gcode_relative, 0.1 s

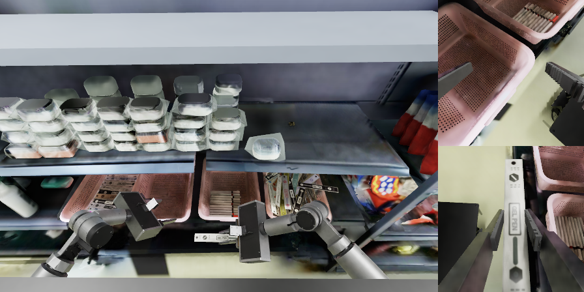R 423 -7 160, 15 66 -74, 98 -1 18, 25. L 526 205 152, 49 -44 -75, -75 -66 -10, 92. Base. Camera 141 0 871, 71 1 -70, 1 -100 0

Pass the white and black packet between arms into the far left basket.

T1 G91 G1 X0.0 Y0.0 Z0.0 A0.0 B0.0 C0.0 S14.4
T2 G91 G1 X-16.9 Y-20.4 Z6.4 A0.1 B-0.9 C-6.8 S92.0
